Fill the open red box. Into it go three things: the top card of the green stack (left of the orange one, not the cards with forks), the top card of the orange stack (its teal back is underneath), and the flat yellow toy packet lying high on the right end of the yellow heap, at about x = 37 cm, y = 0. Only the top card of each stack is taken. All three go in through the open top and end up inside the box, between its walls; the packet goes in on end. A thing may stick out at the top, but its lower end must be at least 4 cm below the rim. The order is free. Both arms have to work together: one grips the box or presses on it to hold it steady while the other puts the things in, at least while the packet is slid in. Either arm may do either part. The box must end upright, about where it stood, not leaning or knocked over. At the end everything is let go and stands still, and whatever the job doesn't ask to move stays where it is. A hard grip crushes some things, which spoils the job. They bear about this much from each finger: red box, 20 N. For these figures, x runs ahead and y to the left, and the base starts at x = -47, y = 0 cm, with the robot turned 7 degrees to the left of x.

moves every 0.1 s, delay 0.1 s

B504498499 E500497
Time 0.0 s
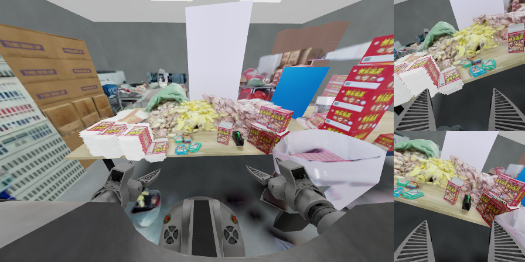C530 R570594342501534594595470510119e544560180 L439598340501536593595527489118e386535201 E500530

B509495503
B513493505
B517491506
B519490506
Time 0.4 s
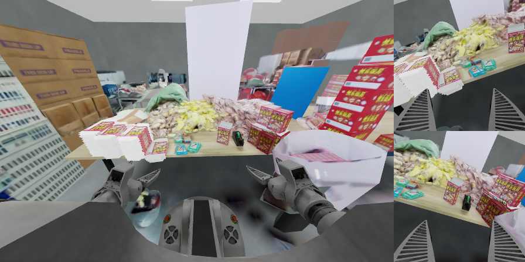C530 R571594343501533594595470510119e544560180 L439598341501536593596527489118e387535201 E500530

B519489506
B519489507
B519489507
B520489507
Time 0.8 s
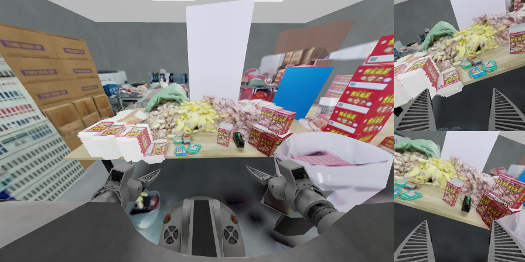C530 R573595340501533594595470510119e546561177 L442598339501536593595527488118e389535199 E500530

B520489507
B520489506
B520489506
B519488506
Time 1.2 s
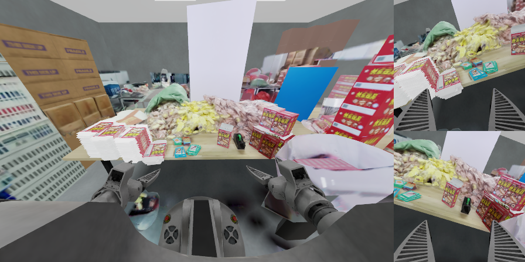C530 R573592343500533594595470510119e547558180 L441596340500536593596527489118e389533201 E500530

B519488507
B519488507
B520489507
B520489507
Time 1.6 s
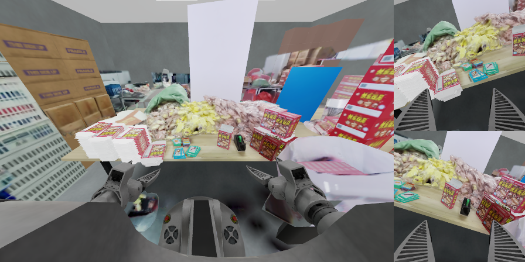C530 R575596342500533594595470510119e549562179 L443600340500536593596527489118e391537200 E500530

B520489507
B520489507
B519489507
B519489507
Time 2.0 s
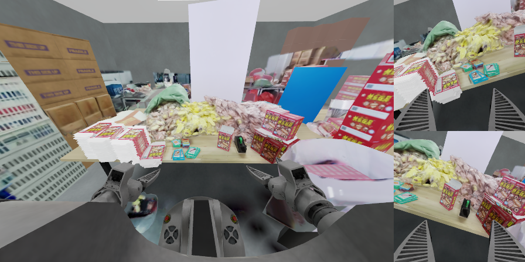C530 R577592341502533594595470508119e548558178 L446596341502536593595527487118e391533202 E500530

B519489507
B519488506
B520488506
B520488506
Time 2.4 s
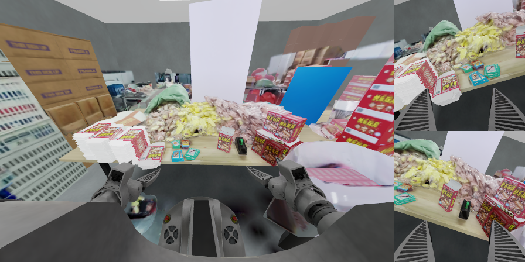C531 R572597341501533594595470510119e546564178 L441601339501536593596527489118e389538199 E500530

B520489507
B520489507
B519489507
B519489507
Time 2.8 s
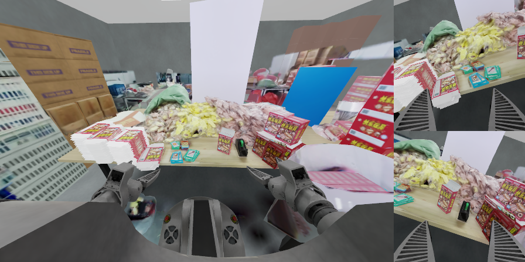C529 R573595342502533594595470509119e545562180 L441599342502536593595527488118e388536203 E500530

B519489507
B519488507
B519488506
B520488506
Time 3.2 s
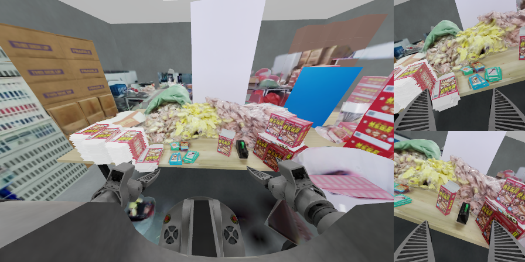C529 R573594344501533594595470510119e547560181 L442597342501536593595527488118e389534203 E500530

B520489507
B520489507
B520489507
B519489507
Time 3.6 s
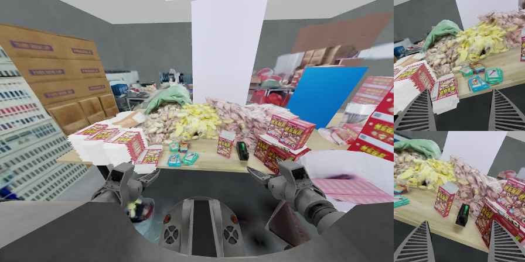C529 R572595343501533594595470510119e545562181 L441599342501536593595527488118e387536203 E500530

B519488506
B519488506
B519488507
B519488507
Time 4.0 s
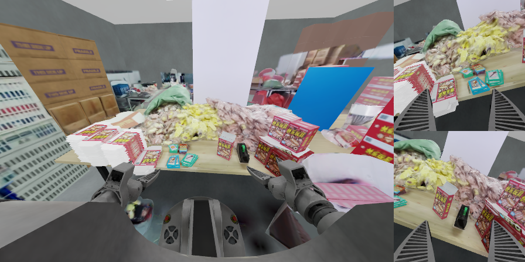C530 R569597339500533594595470511119e544563176 L438601336500536593596527490118e386538196 E500530

B519489507
B519489507
B520489506
B520489506
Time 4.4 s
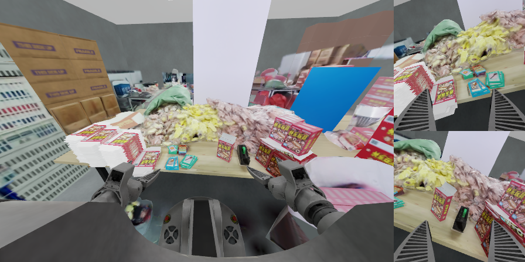C530 R576597344502533594595470509119e548563182 L444600344502536593595527488118e390538205 E500530

B520488507
B520488507
B519488507
B519489507
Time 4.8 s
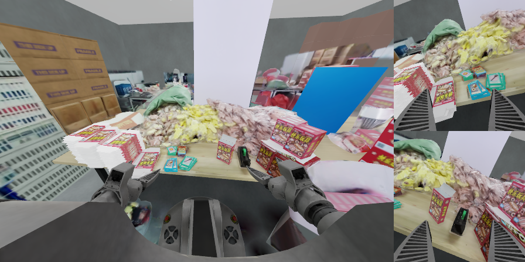C530 R576596343500533594595470510119e550562180 L444599341500536593596527489118e392537201 E500530

B519489507
B519489506
B519489507
B519488507
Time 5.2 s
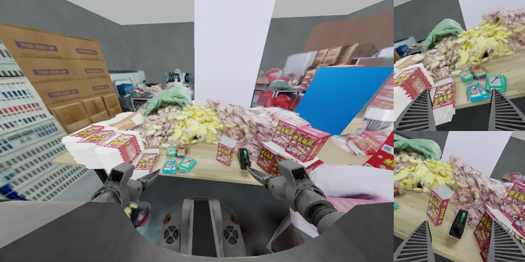C530 R572595342501533594595470510119e545562180 L441599341501536593595527488118e388536202 E500530

B519488507
B519488506
B520488506
B520489507
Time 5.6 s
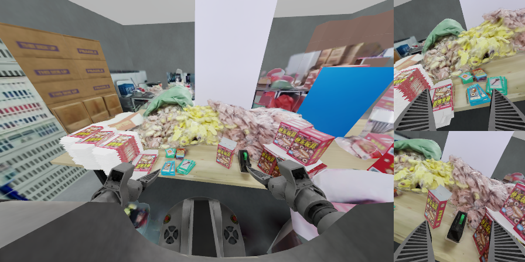C529 R574595344501533594595470510119e548562181 L443599342501536593596527489118e390536202 E500530

B520489507
B519489507
B519488507
B519488506
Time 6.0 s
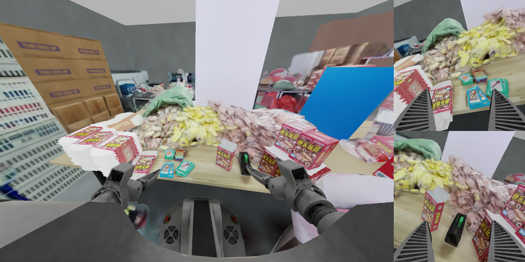C529 R574596343500533594595470511119e549562180 L443599340500536593596527489118e391537200 E500530

B519488507
B515491505
B511493503
B507496502
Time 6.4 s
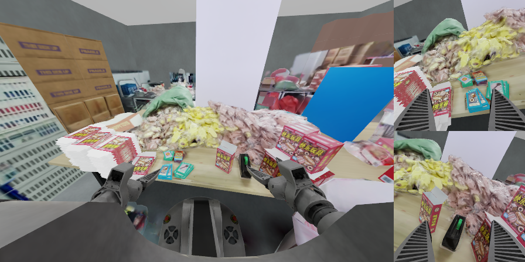C530 R575593341501533594595470509119e547560179 L443597340501536593595527488118e390534201 E500530

hold
hold
hold
hold
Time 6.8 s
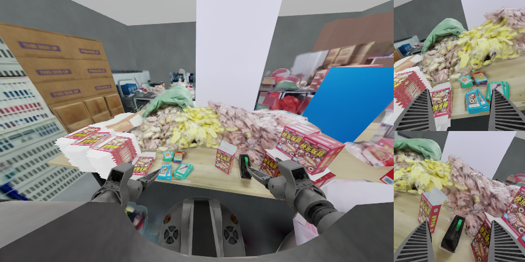C530 R575593341501533594595470509119e547560178 L443597340501536593595527488118e390535202 E500530

L506509511500500498493
L512517522500501496493
L511513526501501496500
L510511528501501497488
L512515529501500496488
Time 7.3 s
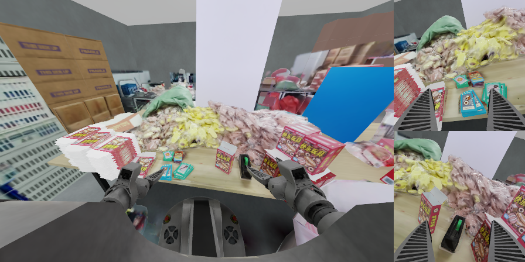C530 R575593341501533594595470509119e547560178 L448603346504537593597522487108e389544209 E500530

L512515532501500496495
L507507525
L507507526500499498489
L511515527498498496489
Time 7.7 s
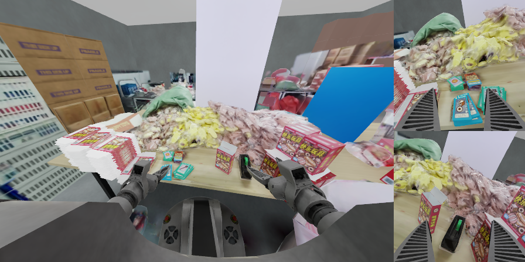C530 R575593341501533594595470509119e547560178 L452610356506537593598517487095e389555219 E500530

L511514534499498496494
L507506526500498498500
L507506526498497498484
L511513528496496496484
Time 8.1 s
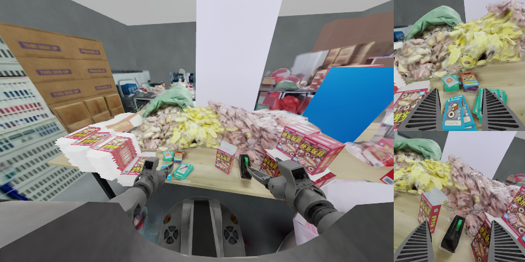C530 R575593341501533594595470509119e547560178 L457617365506540592599512489081e393567229 E500530

L512513533496495496493
L508507525498496497500
L509507526497496497500
L512513526495496497500
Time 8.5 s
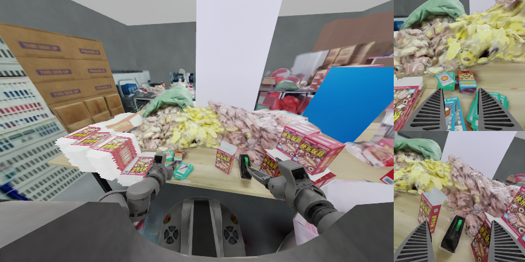C530 R575593341501533594595470509119e547560178 L462623374502545589600507494068e401578239 E500530

L512511528495496497500e533529524
L510508524496496497500e532524519
L507504514498498497500
L505503512499499498500
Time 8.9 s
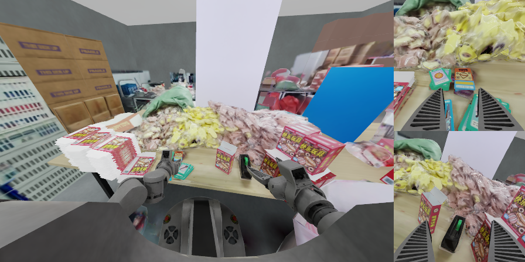C530 R575593341501533594595470509119e547560178 L466628382500551586600503499068e411587247 E500530

L504506512
L505506512499499499500e517510507
L504504510499499499500e518510504
L504504507498499498500
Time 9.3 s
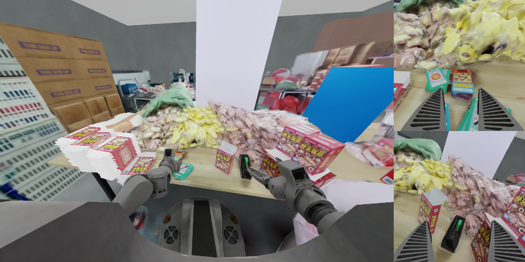C530 R575593341501533594595470509119e547560178 L467631386499552585600501500068e415590250 E500530

L502503507
L501502506
L502502505499499500500
L503502505e512506503
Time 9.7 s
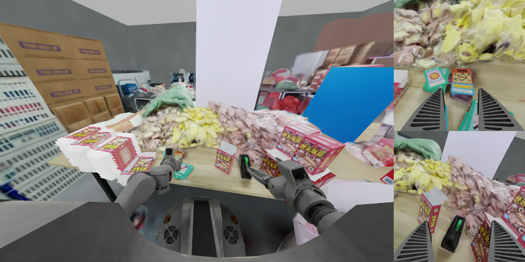C530 R575593341501533594595470509119e547560178 L467632389499553585600500501068e418592251 E500530

L503502506e512505502
L502502504
hold
hold
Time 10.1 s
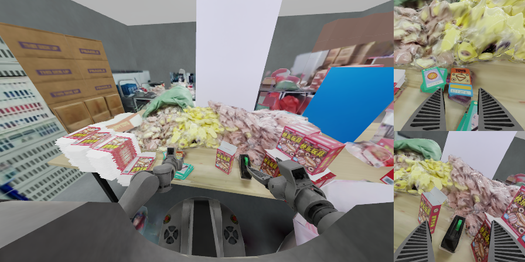C530 R575593341501533594595470509119e547560178 L468633390498554584600500502068e421593252 E500530

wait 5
L499505510499500499500
L499510520
L500512523
L501510521
